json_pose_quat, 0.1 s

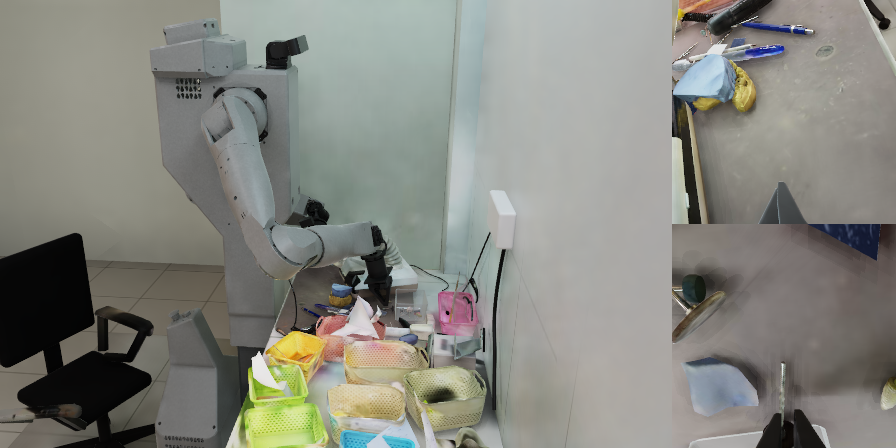R 426 -141 28, 24 -4 -97, 20 98 1, 6. L 200 54 77, 13 -90 -42, -92 5 -38, 0. Camera 461 -1812 883, -10 93 -34, 99 11 0
{"right": {"position": [0.426, -0.141, 0.028], "rotation": [0.124, 0.100, 0.987, -0.008], "gripper": 0.006}, "left": {"position": [0.200, 0.054, 0.077], "rotation": [0.255, 0.503, -0.677, 0.473], "gripper": 0.000}}

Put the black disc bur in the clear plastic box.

{"right": {"position": [0.426, -0.142, 0.026], "rotation": [0.129, 0.094, 0.987, -0.011], "gripper": 0.005}}
